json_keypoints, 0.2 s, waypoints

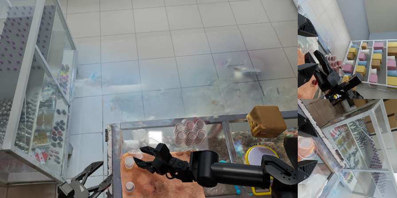R 398 78 131, 41 73 -55, 83 -54 -10, 46. L 298 194 278, 71 -64 -31, -67 -74 0, 55. Camera 75 42 1258, 48 0 -88, 1 -100 1
{"right": {"points": [349.0, -10.1, 196.0, 370.1, 95.8, 134.0, 425.6, 59.9, 127.1]}, "left": {"points": [212.7, 270.2, 314.4, 272.2, 165.7, 277.5, 322.9, 221.7, 277.8]}}

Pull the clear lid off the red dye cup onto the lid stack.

{"right": {"points": [333.7, 26.1, 184.0, 358.7, 124.2, 112.6, 409.3, 90.3, 109.8]}, "left": {"points": [212.8, 269.9, 314.5, 272.2, 165.3, 277.6, 323.0, 221.5, 278.0]}}
